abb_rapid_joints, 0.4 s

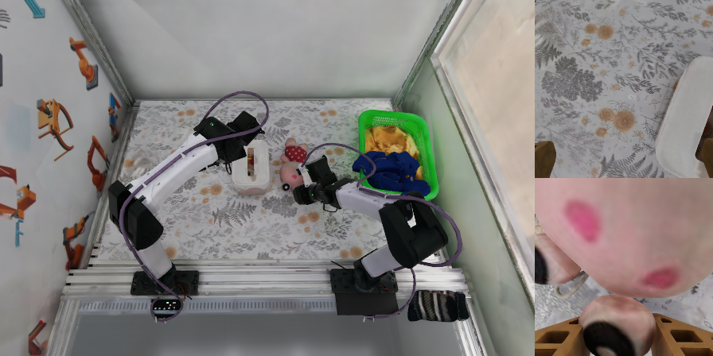R joints 28 86 39 -13 -5 8, 289 -134 40, 40 32 -86, 39 -91 -15, 34. L joints -42 100 100 -79 -36 -63, 327 143 229, 49 33 -81, 44 -89 -9, 93. Camera -164 -1 952, 49 -1 -87, -1 -100 1
T_ROB_R: MoveAbsJ [28.2,85.7,39.5,-12.9,-4.8,8.0], vmax, fine, tool0;
T_ROB_R: g_MoveTo 34.0;
T_ROB_L: MoveAbsJ [-42.2,99.6,99.8,-79.1,-36.1,-62.9], vmax, fine, tool0;
T_ROB_L: g_MoveTo 92.8;

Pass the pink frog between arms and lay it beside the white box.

T_ROB_R: MoveAbsJ [28.4,85.8,39.5,-12.8,-6.2,7.9], vmax, fine, tool0;
T_ROB_R: g_MoveTo 0.0;
T_ROB_L: MoveAbsJ [-42.2,99.6,99.8,-79.1,-36.1,-63.0], vmax, fine, tool0;
T_ROB_L: g_MoveTo 92.6;
